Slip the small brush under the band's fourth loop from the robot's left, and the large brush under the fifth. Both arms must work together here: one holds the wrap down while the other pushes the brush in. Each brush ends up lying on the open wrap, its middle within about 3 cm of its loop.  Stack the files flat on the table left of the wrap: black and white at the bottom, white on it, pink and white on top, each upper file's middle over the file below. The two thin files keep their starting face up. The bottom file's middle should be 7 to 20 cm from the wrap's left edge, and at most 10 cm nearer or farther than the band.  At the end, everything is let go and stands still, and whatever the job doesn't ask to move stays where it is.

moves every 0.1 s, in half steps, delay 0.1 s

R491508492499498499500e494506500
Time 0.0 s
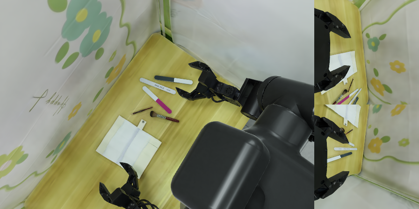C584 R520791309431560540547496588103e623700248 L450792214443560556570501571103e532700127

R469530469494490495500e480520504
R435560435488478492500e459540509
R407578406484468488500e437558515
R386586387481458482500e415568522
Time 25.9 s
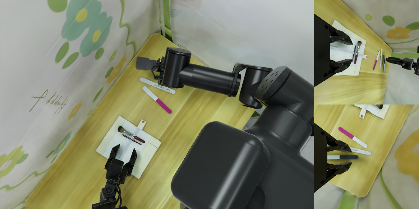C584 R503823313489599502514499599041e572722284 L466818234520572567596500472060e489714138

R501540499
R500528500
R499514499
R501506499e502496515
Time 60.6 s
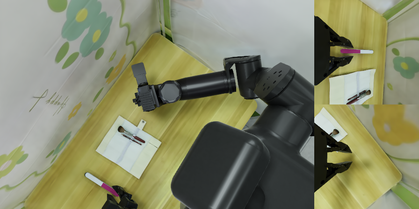C584 R486812287497599511596500528035e570720291 L449820186450580531553500585034e515701121

L520432481
L533430473
L534448472
L527464476
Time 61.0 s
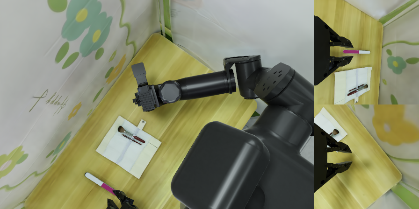C584 R486812287497599511596500528035e570720291 L453809184449580531553500585034e516693115

L514482485
L504494493
hold
L499498499
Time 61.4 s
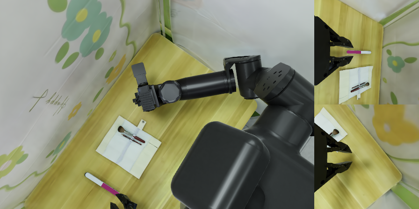C584 R486812287497599511596500528035e570720291 L456806182450581531553500585034e517689112

L499498499
L497498497
hold
hold
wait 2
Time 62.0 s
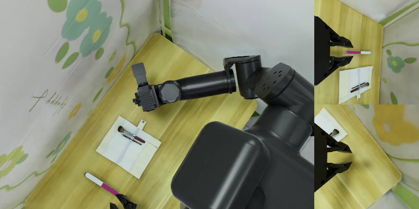C584 R486812287497599511596500528035e570720291 L455806181450581531553500585034e517689112

hold
hold
hold
hold
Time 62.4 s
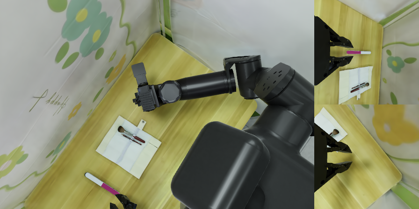C584 R486812287497599511596500528035e570720291 L455805181450581531553500585034e517689112

hold
hold
hold
hold
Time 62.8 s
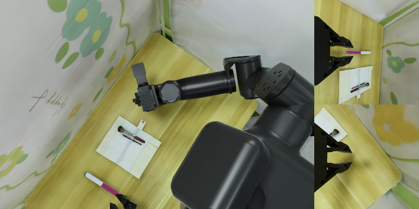C584 R486812287497599511596500528035e570720291 L455805181450581531553500585034e517689112

hold
hold
hold
hold
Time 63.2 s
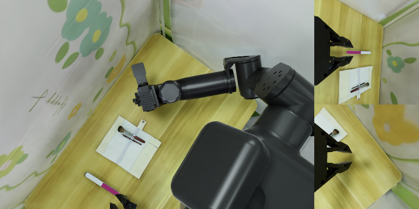C584 R486812287497599511596500528035e570720291 L455805181450581531553500585034e517689112

done
